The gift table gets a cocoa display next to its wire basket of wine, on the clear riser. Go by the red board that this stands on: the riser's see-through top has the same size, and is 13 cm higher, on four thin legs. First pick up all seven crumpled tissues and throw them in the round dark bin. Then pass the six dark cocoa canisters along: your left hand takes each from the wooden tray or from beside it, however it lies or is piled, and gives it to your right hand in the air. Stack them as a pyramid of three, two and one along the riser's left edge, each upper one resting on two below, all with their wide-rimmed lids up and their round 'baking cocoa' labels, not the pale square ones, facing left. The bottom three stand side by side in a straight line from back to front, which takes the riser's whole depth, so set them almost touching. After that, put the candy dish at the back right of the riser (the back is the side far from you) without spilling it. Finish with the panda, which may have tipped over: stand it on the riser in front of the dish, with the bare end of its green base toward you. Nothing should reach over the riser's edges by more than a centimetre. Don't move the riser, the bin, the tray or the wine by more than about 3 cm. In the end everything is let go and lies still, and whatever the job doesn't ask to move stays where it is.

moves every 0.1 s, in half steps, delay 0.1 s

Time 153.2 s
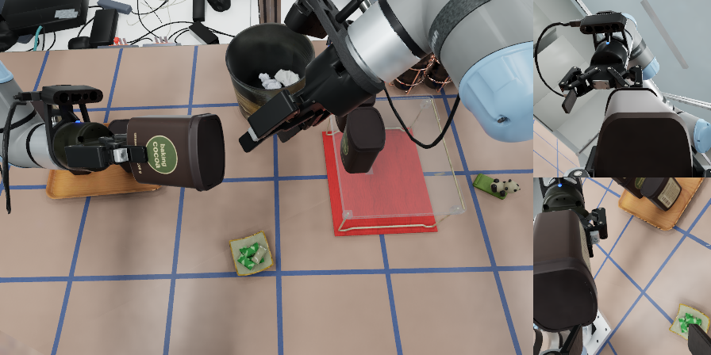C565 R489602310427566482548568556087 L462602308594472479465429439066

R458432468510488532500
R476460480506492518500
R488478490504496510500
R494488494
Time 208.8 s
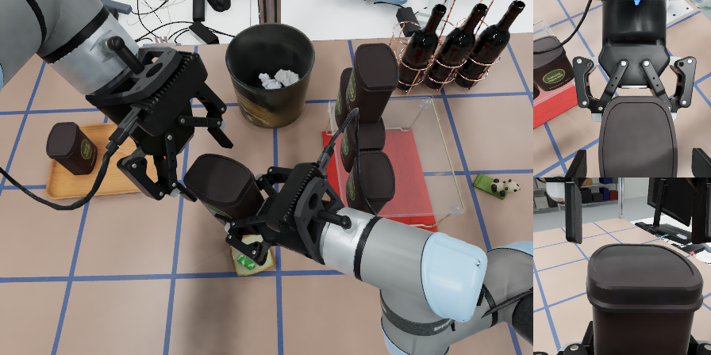C565 R480623299421543544549500587065 L478606300544587476451500413086

L492490504
L492492504
L494494504
L494494504
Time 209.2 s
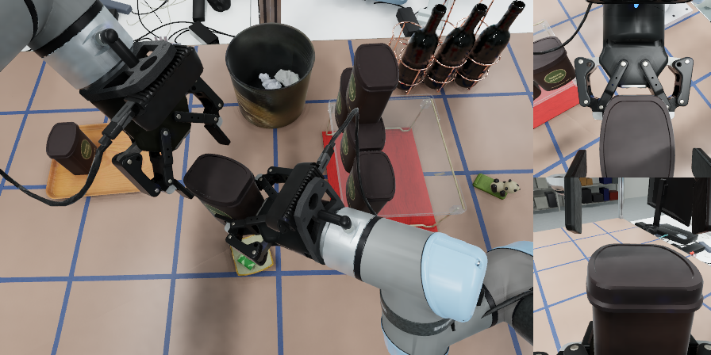C565 R480623299421543544549500587065 L478605300544587476451500413086

L494496502
L494496502
L494496502
L494496502
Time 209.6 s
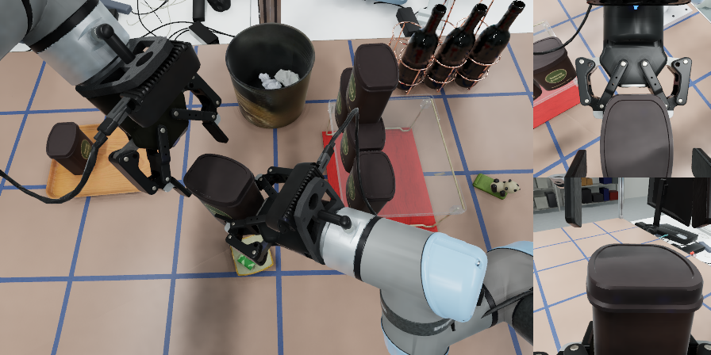C565 R480623299421543544549500587065 L477604300544587476451500413086

L494496504
L494496504
L494496504
L494496504
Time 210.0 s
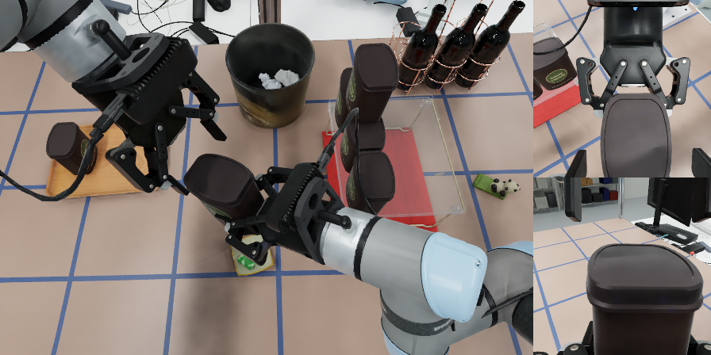C565 R480623299421543544549500587065 L477603301544587476451500413086

L496496502
L496498502
hold
hold
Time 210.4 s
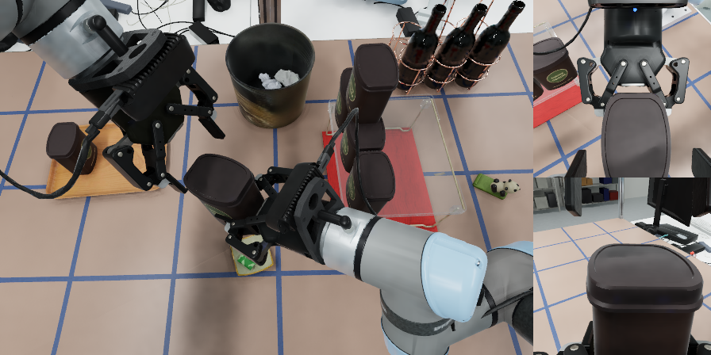C565 R480623299421543544549500587065 L476602301544587476451500413086

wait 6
R506502508500504500490
R522508528502514498490
R550516556506530498490
R586522586510550496490
R626524610512568498490
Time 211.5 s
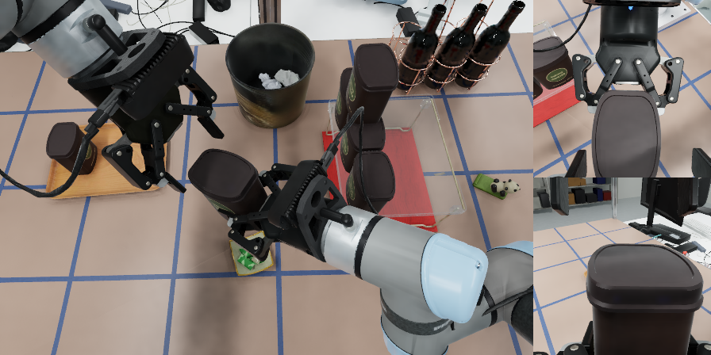C565 R484624304425542551556498583065 L476602301544587476451500413086

R664518622516584500490
R696508624520596504490
R722496612524604510490
R736486590526606514490
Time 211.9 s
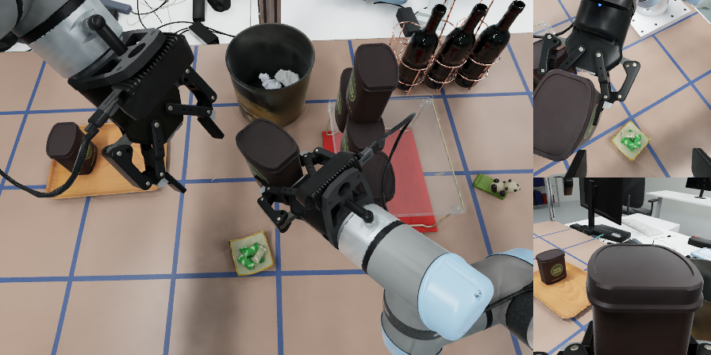C565 R504626319448538577581493558065 L476603301544587475451500413086

R738478564528602518490
R724474538526592520490
R694474516524578520490
R648480504518558516490
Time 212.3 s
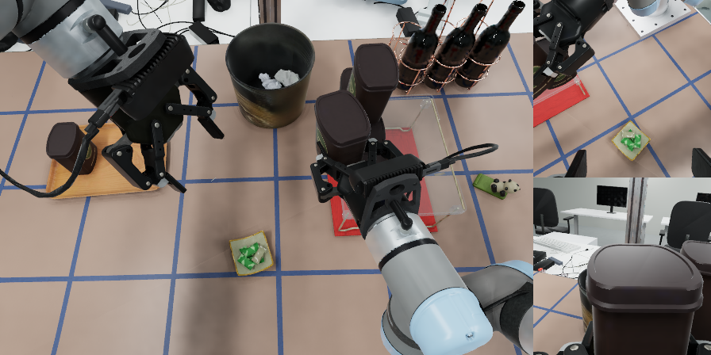C565 R531623327482525595598495520065 L476603301544587476451500413086

R598486498512538512490
R558494496508522506490
R530498498504512504490
R514500498502506502490
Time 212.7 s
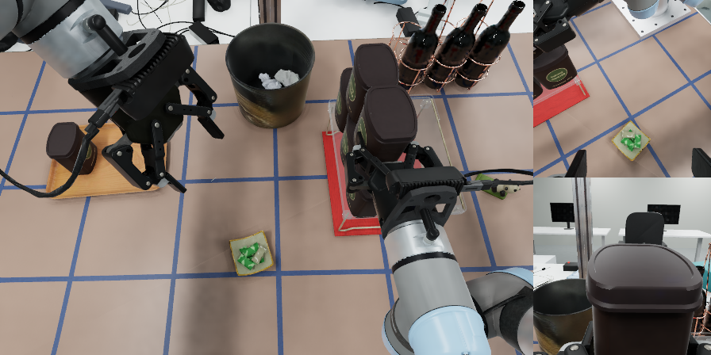C565 R542621327495520598600499505065 L476603301544587476451500413086

R506502498
R504502498
hold
hold
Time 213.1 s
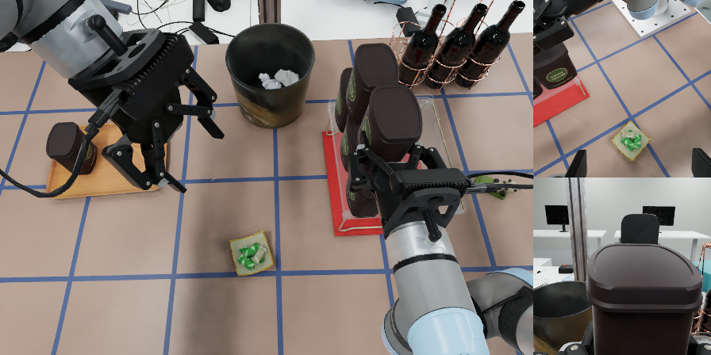C565 R543621327497519598600500503065 L476603301544587476451500413086

hold
L498502504500498500500
L490510514498492502500
L476522532496482506500
L458536554494472512500
L440552576490460518500
L420568598488448524500
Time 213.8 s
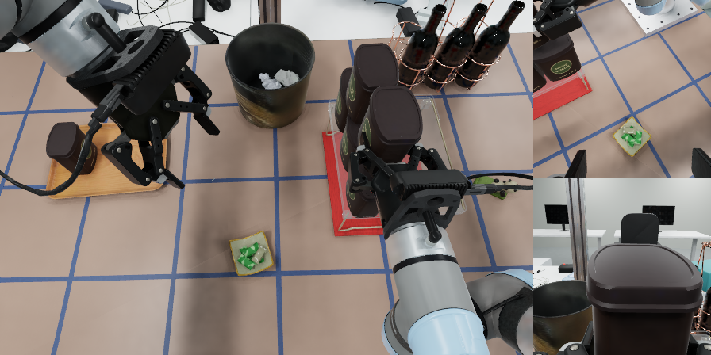C565 R543621327497519598600500503065 L474604304543587477457498410087

L400580614486436528500
L380592626484424530500
L360604636482414534500
L340612640482406534500
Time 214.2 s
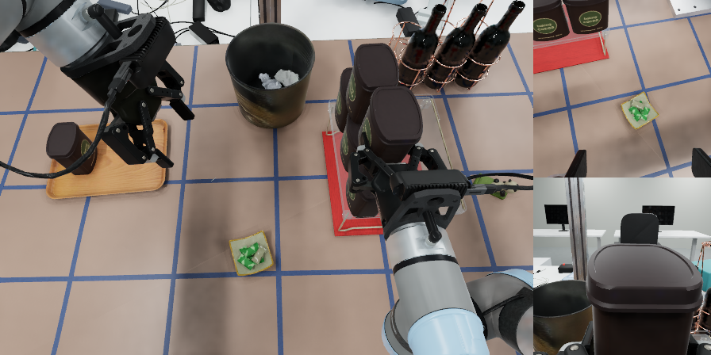C565 R543621327497519598600500503065 L461614319538591484486488402087

L324620640480400536500
L308626638482394536500
L350598602486418528500
L340602596486414528500
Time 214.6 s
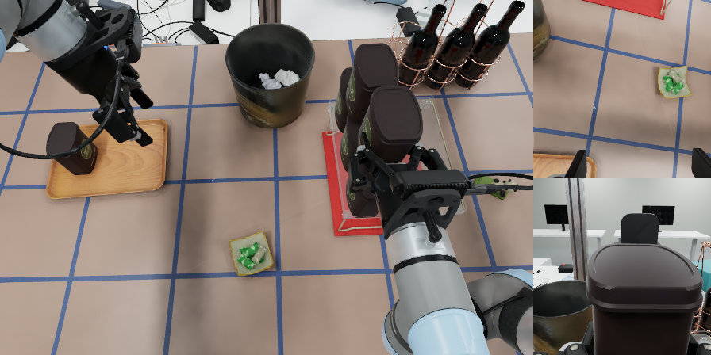C565 R543621327497519598600500503065 L440628336529595491529482406087

L330604592488410528500
L310614592488400528500
L294620588488392530500
L286622580490390530500
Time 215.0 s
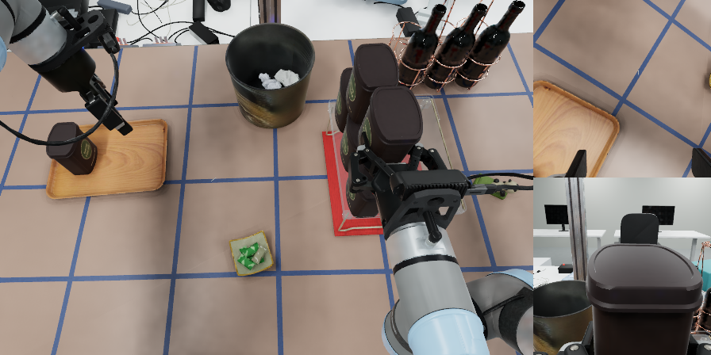C565 R543621327497519598600500503065 L420640347521598495564483425087

L286620566492390528500
L292614554494394526500
L304606542496402524500
L320596530496410522500
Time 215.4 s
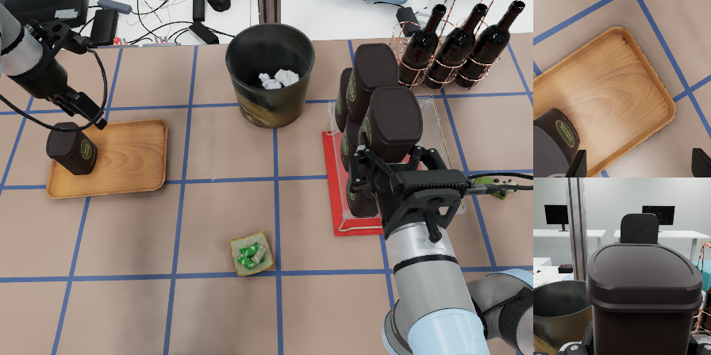C565 R543621327497519598600500503065 L395654355510599499592490461087

L340586520498420520500
L362574512498432516500
L390560508498444514500
L420544504498460510500
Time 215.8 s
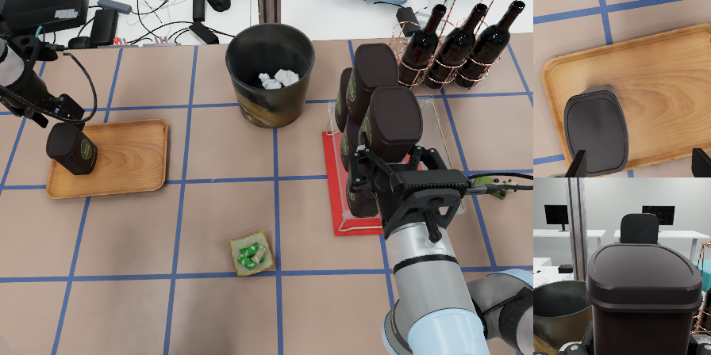C565 R543621327497519598600500503065 L378663358503600501599497489087

L448530502500474506500
L470518500500486504500
L482512498500492502500
L490508498
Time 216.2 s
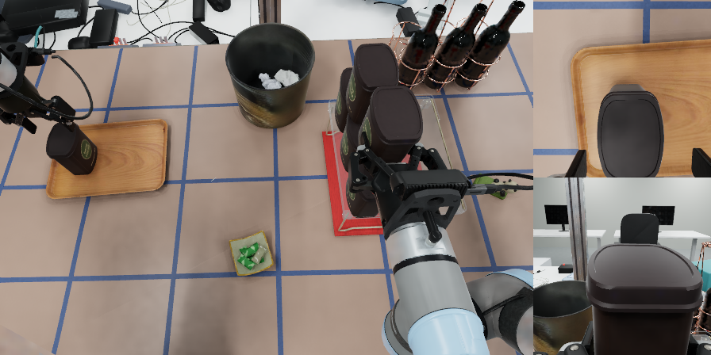C565 R543621327497519598600500503065 L370666358499600501600501503087

L494506498
L496506498
L498506500
L498504500
hold
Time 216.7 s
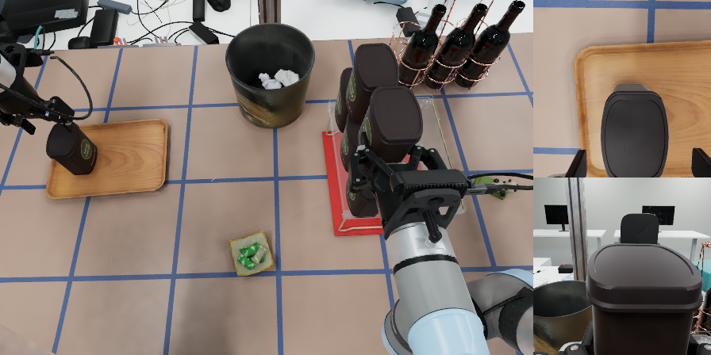C565 R543621327497519598600500503065 L370667358499600501600501504087

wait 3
R498504506 L500512500
R498506512 L500524500
R498508518 L500536500
R498510522 L500544500
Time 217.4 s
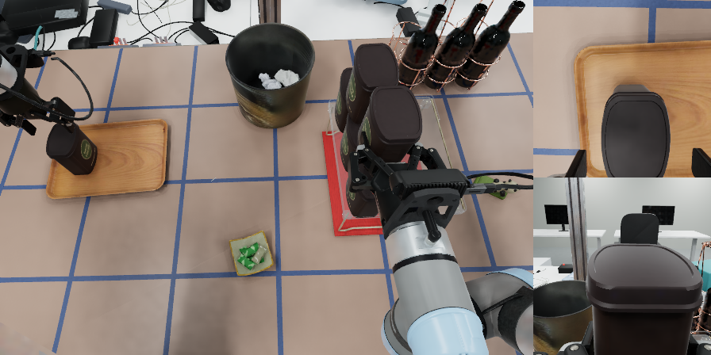C565 R543622327497519598600500503065 L370669358499600500600501504087

R498510520 L500542500
R500512518 L500544500
R500514516 L500546498
R500516516 L500548498
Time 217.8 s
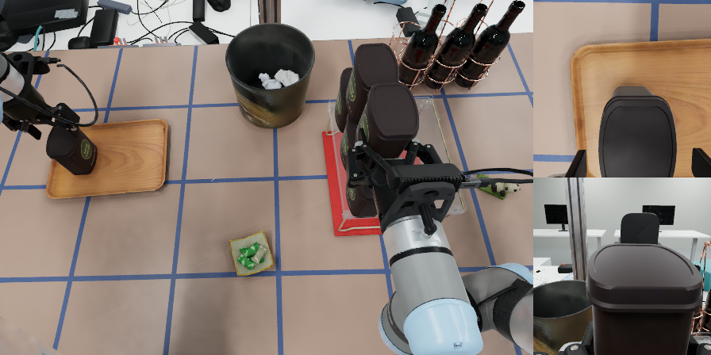C565 R543623330497519598600500503065 L370674358499600500600501504087

R500514512 L500540498
R500518510 L500538500
R500520506 L500536500
R500520504 L500532500
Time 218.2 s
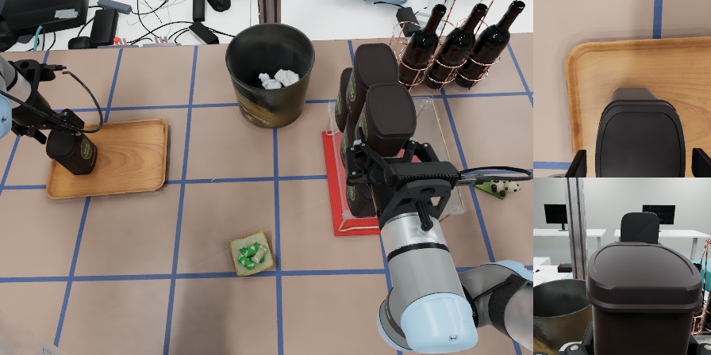C565 R543624331497519598600500503065 L369678358499600500600501504087

R500518502 L500528500
R500518500 L500520498
R500516500 L500514498
R500512500 L500508498
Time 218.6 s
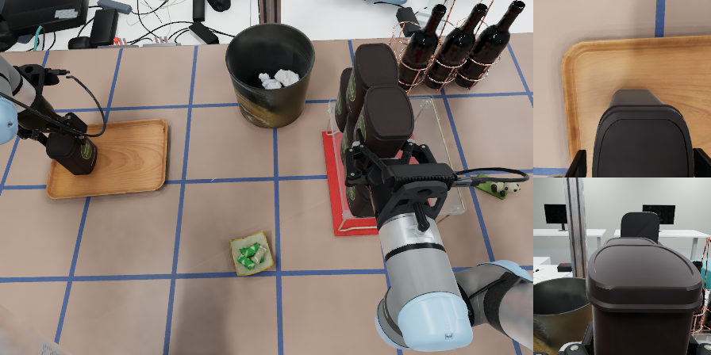C565 R543627331497519598600500503065 L369682358499600500600501504087

R500508500 L500504498
R500506500500500498523 L500504500498500500460
R500504500500500498523 L502502500498500500460
R500504498500500498523 L502502500500500500460
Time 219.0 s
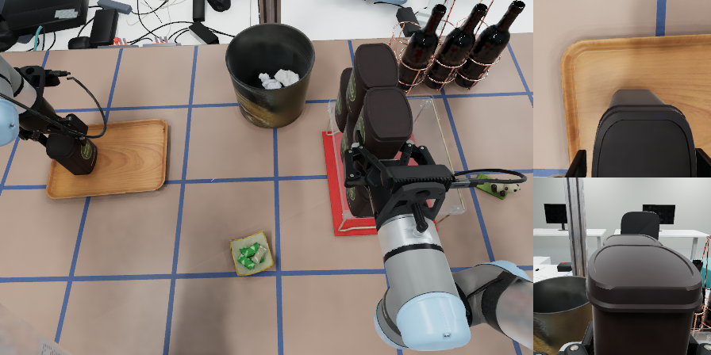C565 R543628332497519598600500503065 L369682358499600500600501504087

R500504498500500500523
R500504498500500500520 L502500500500500500460
L502500500500500500460
R500500490 L502488500500500500460
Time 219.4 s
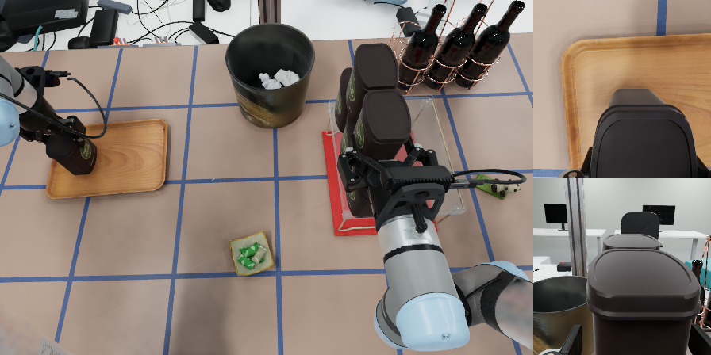C565 R543628331497519598600499503088 L369683358499600500600501504071

R500498480 L502476500500500500460
R500496472 L502464500
R500496474 L502462502
R502494470 L500454504
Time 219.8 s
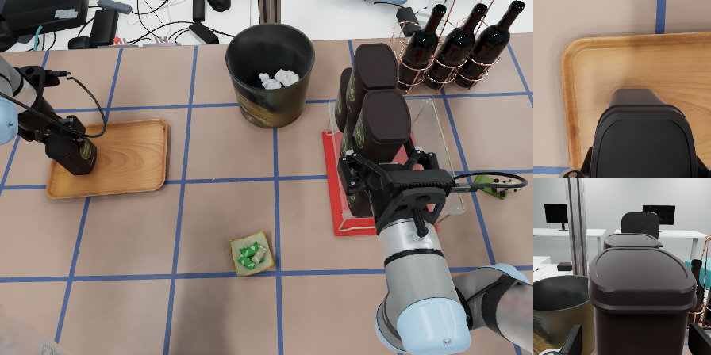C565 R543627329497519598600499503088 L369681358499600500600501504071

R502494468 L500452502
R502492464 L500450502
R502492462 L502448502
R500492464 L500450502
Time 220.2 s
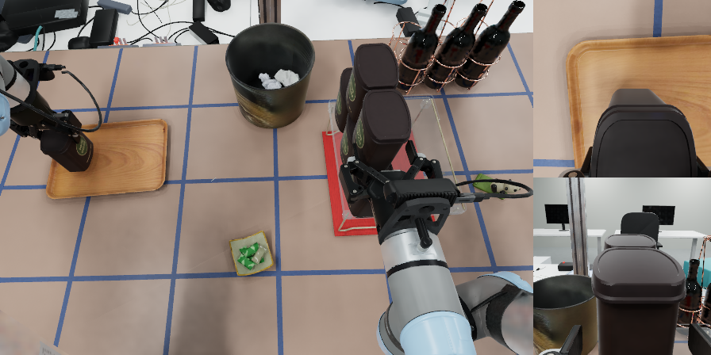C565 R543627326497519598600499503088 L369677358499600500600501504071

R500494466 L500452502
R500492468 L500462502
R500492472 L500472502
R500490474 L502482502
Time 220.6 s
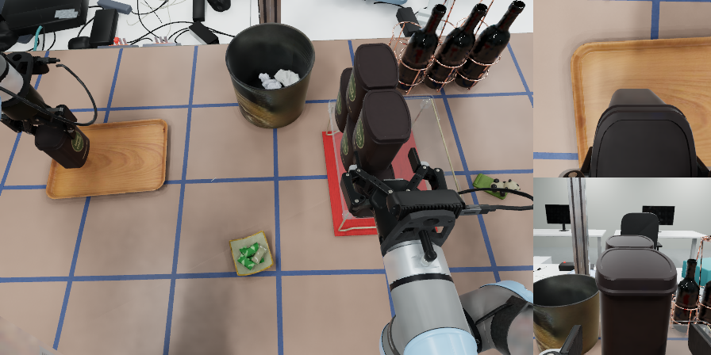C565 R543626322497519598600499503088 L369672358499600500600501504071

R502490476 L502488502
R502490478 L502490502
R502490480 L502494502
R500492482 L502496502
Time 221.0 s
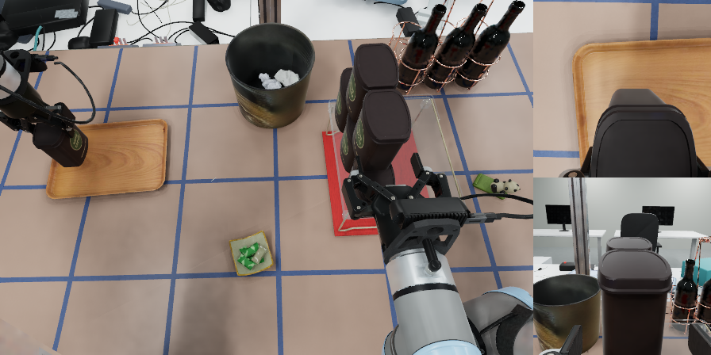C565 R543624319497519598600499503088 L369671358499600500600501504071

R500492482 L500496502
R500494484
R500494486
R500494488
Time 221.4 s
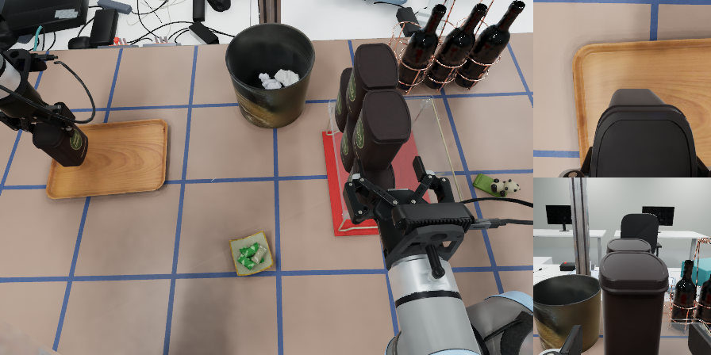C565 R543623317497519598600499503088 L369670358499600500600501504071

R500496488
R500496490
R500496490
R500496492
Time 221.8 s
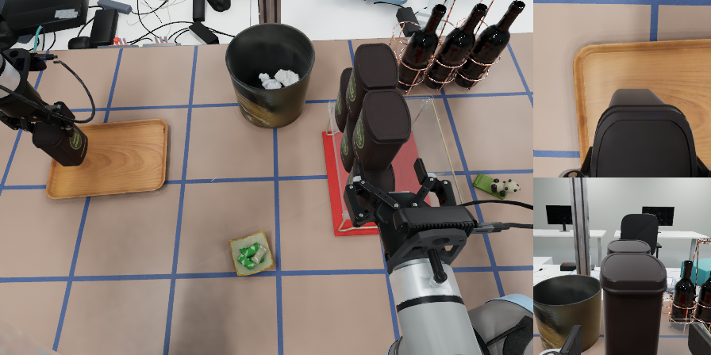C565 R543622316497519598600499503088 L369670358499600500600501504071

R502496492
R502498492
R502498492
R500498492
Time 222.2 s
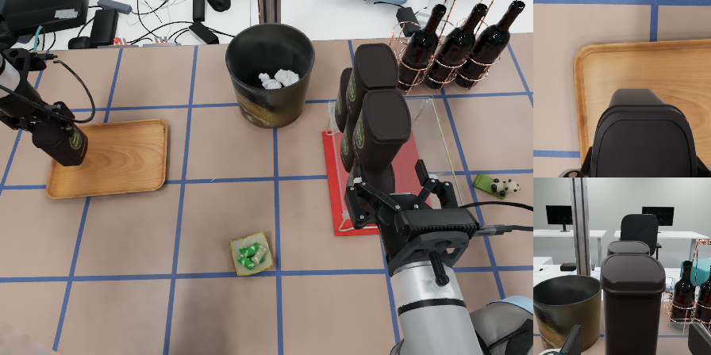C565 R543622315497519598600499503088 L369670358499600500600501504071

R500498492
R500496492
R500496492
R500498492
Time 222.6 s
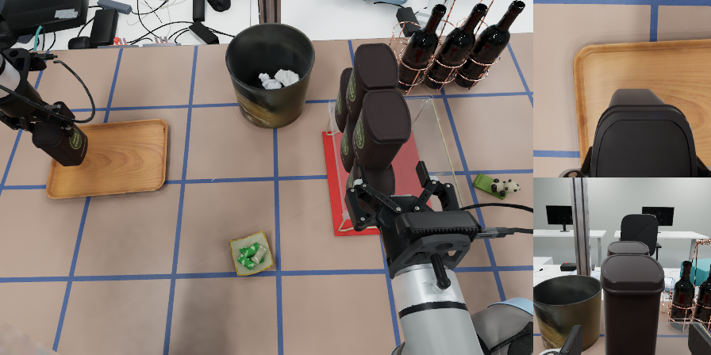C565 R543621314497519598600499503088 L369670358499600500600501504071

R500498494
R500500496
hold
hold
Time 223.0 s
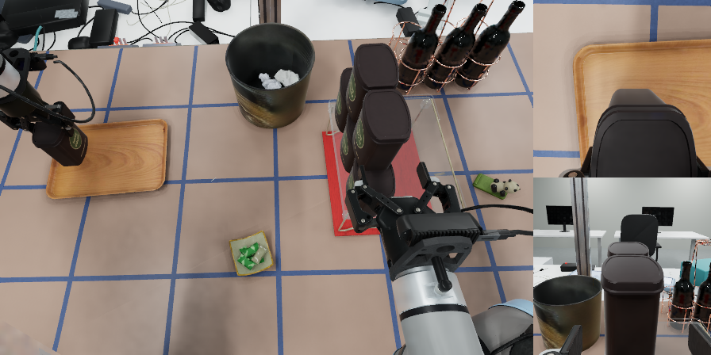C565 R543621313497519598600499503088 L370670358499600500600501504071

hold
L504500500
L514494504502506498490
L528488510504516498490
L546476516508526496490
L568466520512540496490
L588456526516550494490
L608446528518562494490
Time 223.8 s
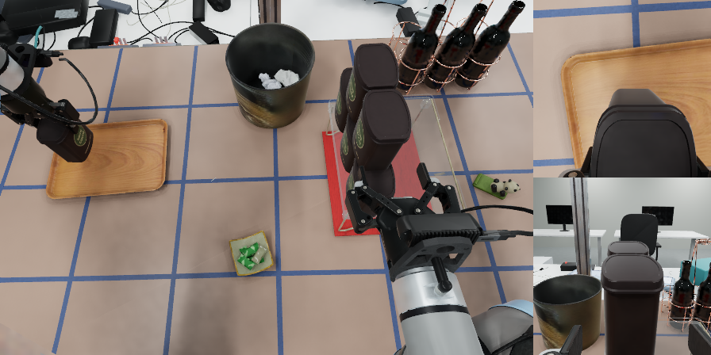C565 R543621313497519598600499503088 L376667360501600504600499492071

L628436530522572494490
L646426528526582494490
L662418526530590496490
L676410522532598496490
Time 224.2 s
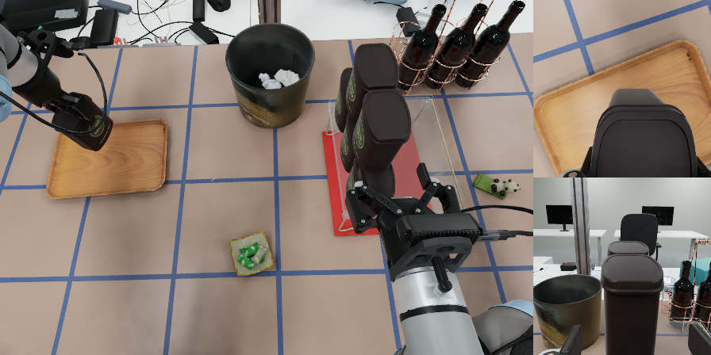C565 R543621313497519598600499503088 L391659364506599512592499462071

L688402516536604498490
L698396508540608500490
L706390498542612500490
L710386488546616502490
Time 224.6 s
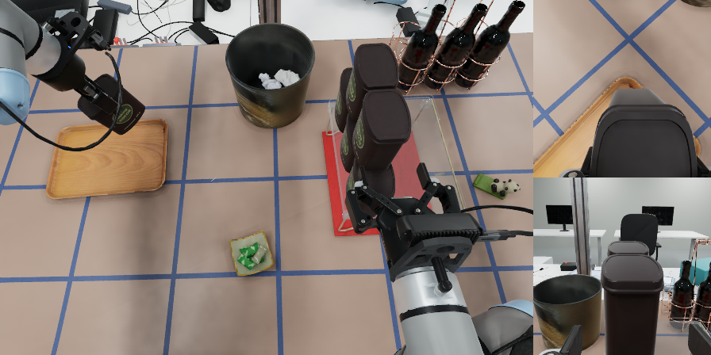C565 R543621313497519598600499503088 L414647366515596523568507427071

L714382478548618502490
L714380466552618504490
L714380454554616506490
L710380444556614506490
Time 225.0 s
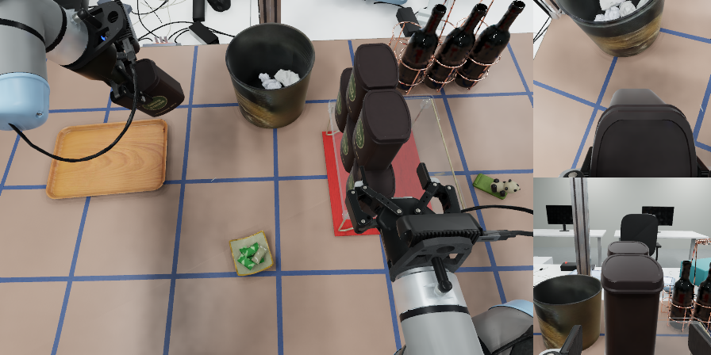C565 R543621313497519598600499503088 L436635364526592531531523408071

L702382434556610506490
L694384426556606506490
L682388420556602506490
L670394414556596506490
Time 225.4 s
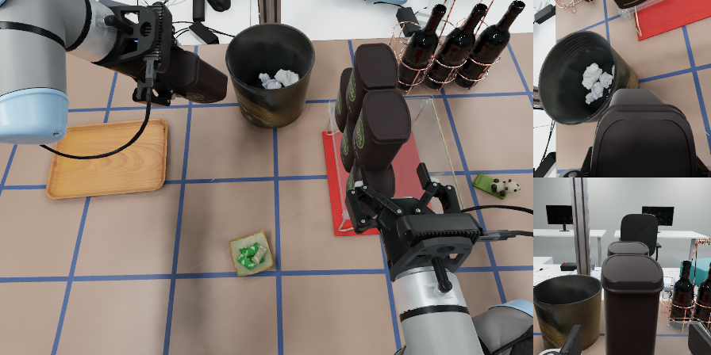C565 R543621313497519598600499503088 L464618356541583537482547414071

L656400414554588506490
L640408414552580506490
L624416418548572504490
L606428424542562504490
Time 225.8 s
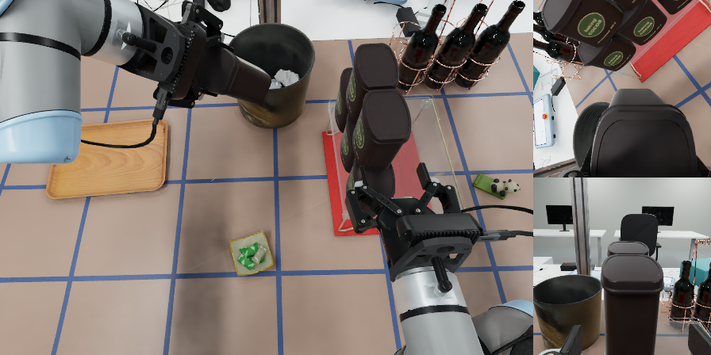C565 R543621313497519598600499503088 L482606346553576537453563438071

L588440434536552502490
L568452444530540502490
L548466460522530502490
L530478474514518500490
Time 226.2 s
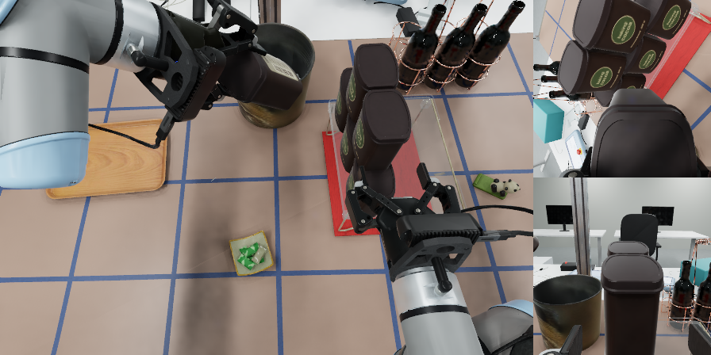C565 R543621313497519598600499503088 L491600339559572537442569457071

L518488484508510500490
L510494492504506500490
L506498496
L504500498
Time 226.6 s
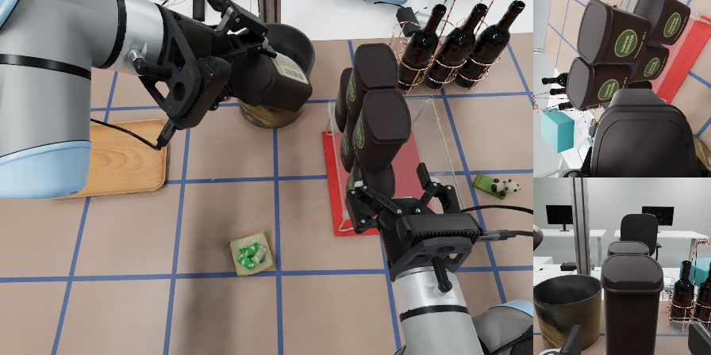C565 R543621313497519598600499503088 L494598337561570536440571464071

hold
hold
R494490504500498496500
R476462514502490486500
R454424524504482474500
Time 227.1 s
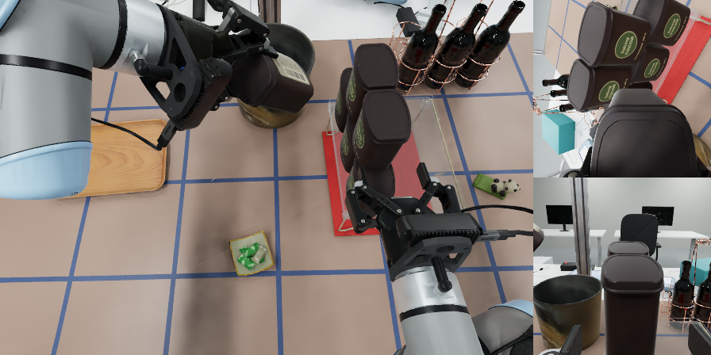C565 R543621314497519598600498503088 L495598336561570536439571465071

R434386528506474464500
R428368526506472460500
R438378518506474464500
R456410510504482474500
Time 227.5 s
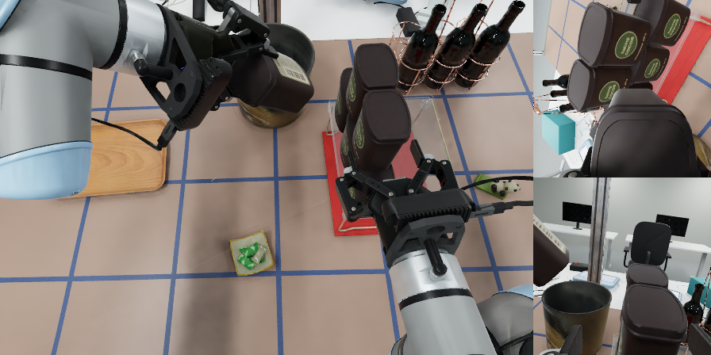C565 R535608317490518598598484513088 L495598336561570536439571465071

R474442504504488484500
R486468500502494492500
R492484500
R496492500
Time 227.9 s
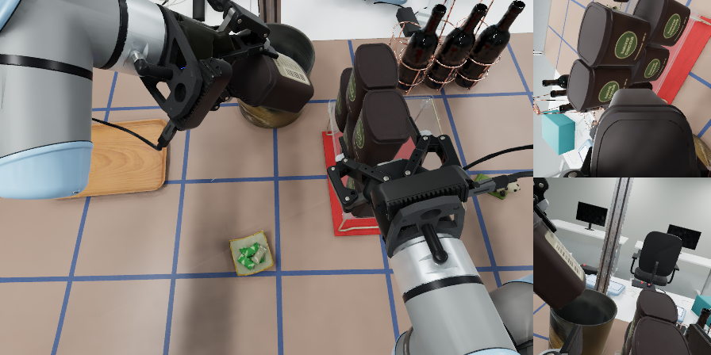C565 R532601318486517597596477518088 L495598337561570536439571464071

R498496500
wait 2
R492498500502498496500
R474496506504490484500
R446496514508478468500
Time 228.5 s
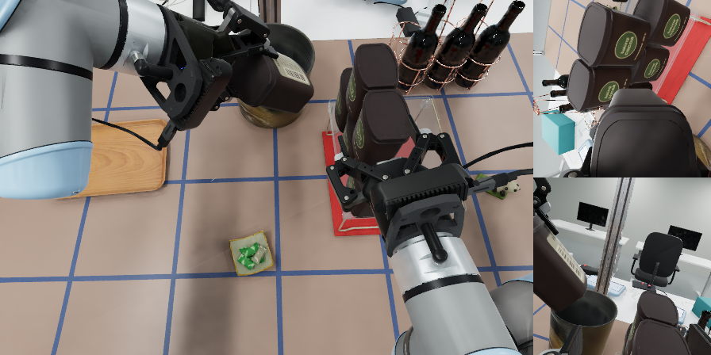C565 R532601318486517597595476518088 L495598336561570536439571464071

R418496520514468452500
R392496524520458438500
R378498524526452430500
R374498522528452430500
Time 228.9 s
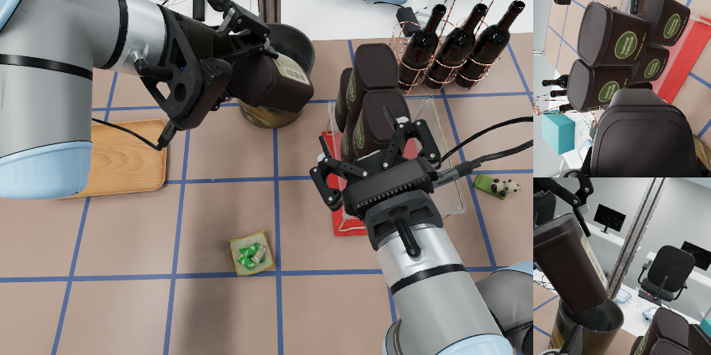C565 R521600320475516596585456529088 L495598337561570536439571464071

R384500518528456436500
R408502512524466450500
R438502506518478466500
R464502504510486480500
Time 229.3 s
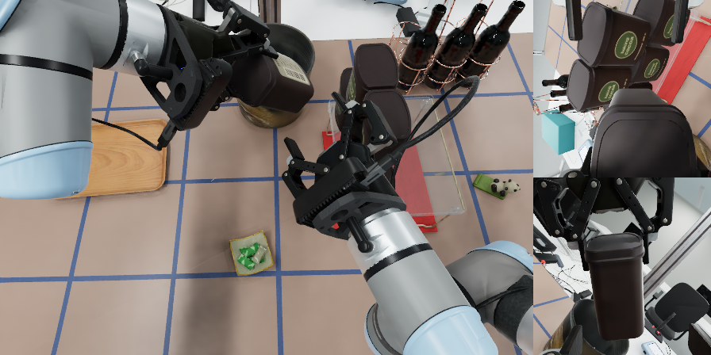C565 R508600322463513592565433536088 L495598337561570536439571464071

R482502502506494490500
R492500500502496496500
R496500500
hold
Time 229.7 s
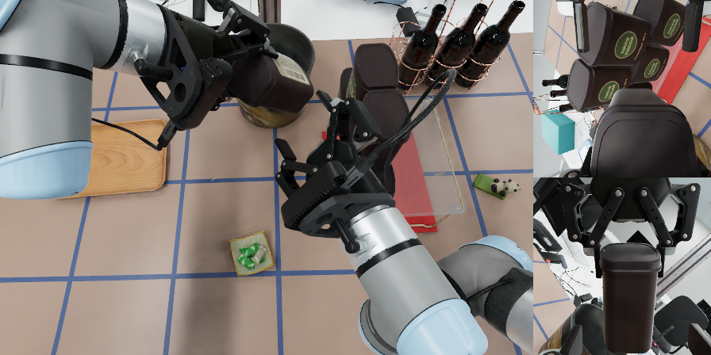C565 R506600322461513591561430536088 L495598337561570536439571464071

hold
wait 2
L504498488
L508496478
L514494466
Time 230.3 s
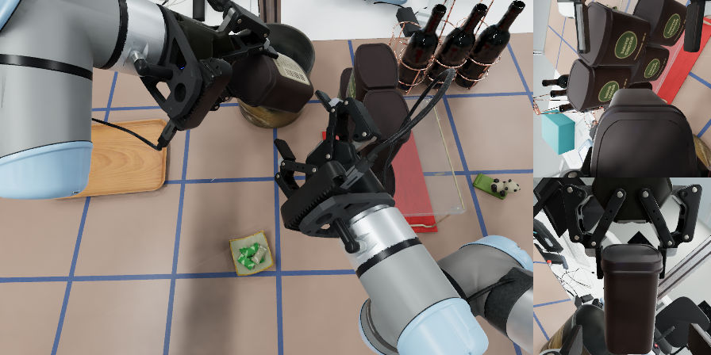C565 R506600322460513591561430537088 L495598336561570536439571464071

L518494458500498498490
L520494456
L520494454
L516494464
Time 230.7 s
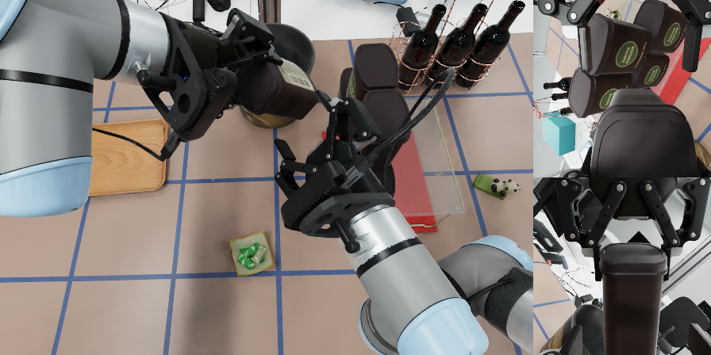C565 R506600322460513591561430537088 L497597332561570536440571464071

L516496464
L516496464
L518496460
L520496456
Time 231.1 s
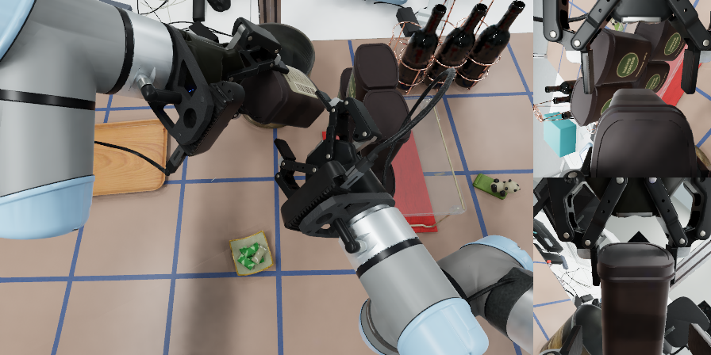C565 R506600322460513591561430537088 L499596327562570537440572464071

L520496456
L520494454
L520494454
L518496460
